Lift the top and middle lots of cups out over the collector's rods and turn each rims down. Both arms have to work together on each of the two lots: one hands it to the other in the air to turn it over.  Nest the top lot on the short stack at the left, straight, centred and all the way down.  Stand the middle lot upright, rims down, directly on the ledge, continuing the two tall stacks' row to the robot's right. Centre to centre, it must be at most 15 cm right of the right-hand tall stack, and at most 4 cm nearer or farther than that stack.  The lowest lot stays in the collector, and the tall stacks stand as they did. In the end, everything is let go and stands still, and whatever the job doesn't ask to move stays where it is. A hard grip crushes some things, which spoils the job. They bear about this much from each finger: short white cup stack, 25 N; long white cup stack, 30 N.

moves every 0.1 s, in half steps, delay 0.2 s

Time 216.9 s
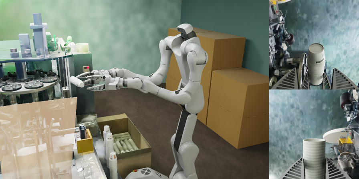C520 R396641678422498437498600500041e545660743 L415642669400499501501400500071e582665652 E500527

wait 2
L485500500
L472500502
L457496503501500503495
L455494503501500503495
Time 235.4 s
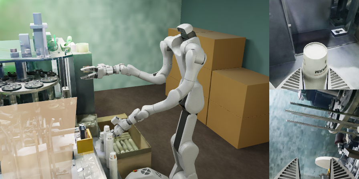C520 R395642722411499454486596524063e553665761 L436763676421561498497498600050e563657645 E500527

L497506503
L497506503
L500500500
L500500500
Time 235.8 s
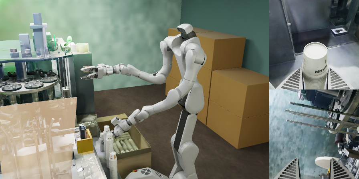C520 R395642722411499454486596524063e553665761 L436764676421561498497498600050e562656646 E500527

L503504499
L504506499
L502504501
L502504501
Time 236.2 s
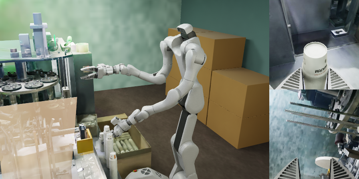C520 R395642722411499454486596524063e553665761 L436763676420561499497498600050e561656646 E500527

L503504499500500500519
L503504499500500500519
L502502501500500500512
L501502503
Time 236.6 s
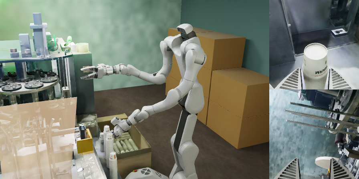C520 R395642722411499454486596524063e553665761 L436763676421561498497498600061e562656646 E500527

L501502503
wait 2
L516492503
L531480501
L561464500
L579450502
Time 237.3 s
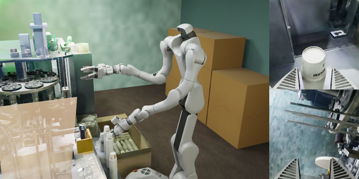C520 R395642722411499454486596524063e553665761 L436761677420560499497498600066e565657644 E500527

L582438505
L577432507
L570426511
L569424515
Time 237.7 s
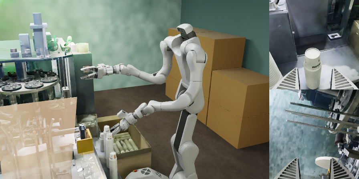C520 R395642722411499454486596524063e553665761 L449748679420560498497498600066e580661636 E500527

L543458509e544504495
L520492504e520504504
L510506503
L505502504
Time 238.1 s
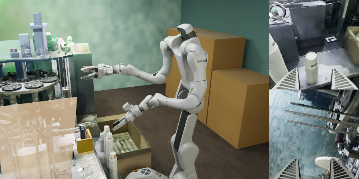C520 R395642722411499454486596524063e553665761 L458736680420560498496498600066e590662632 E500527

L504504501
L504504501
L504504501
L504504501
L504504501
L504504501
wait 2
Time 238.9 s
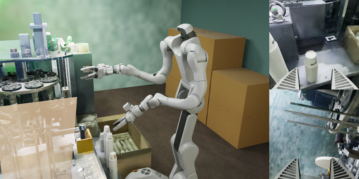C520 R395642722411499454486596524063e553665761 L458736681420560498497498600066e591662632 E500527

hold
hold
hold
hold
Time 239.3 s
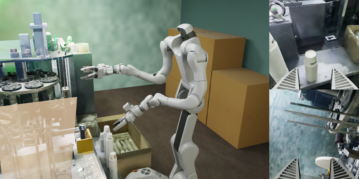C520 R395642722411499454486596524063e553665761 L459736681421561498497498600066e591662632 E500527

hold
hold
hold
hold
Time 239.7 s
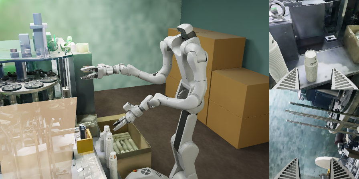C520 R395642722411499454486596524063e553665761 L459736681421561498497498600066e591662632 E500527

hold
hold
hold
hold
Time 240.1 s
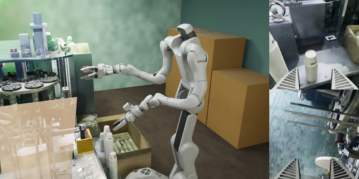C520 R395642722411499454486596524063e553665761 L459736681421561498497498600066e591662632 E500527

done
